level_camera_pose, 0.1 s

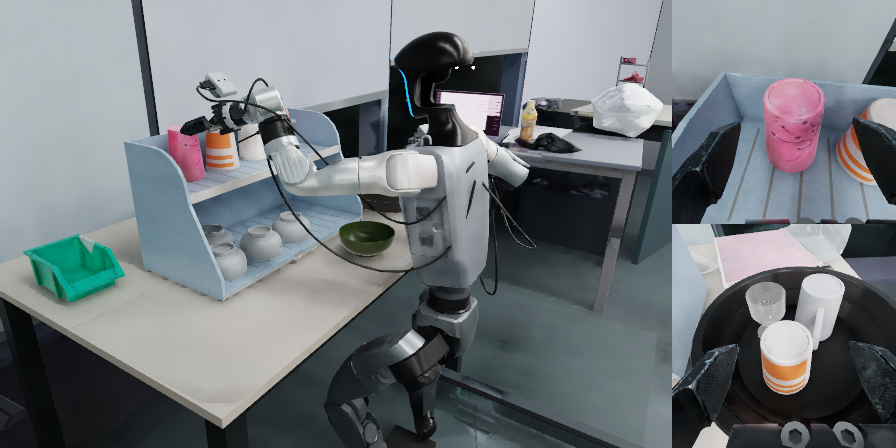R 216 382 1423, -66 42 62, 69 1 73, 83. L -290 203 1053, -86 31 40, 43 1 90, 83. Camera 528, 0 37 93, 100 0 0
R554596606434542562569501573083 L427551513414531540543501590083

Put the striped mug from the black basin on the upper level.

R552598607434542562568500573084 L427551513414531540543501590084
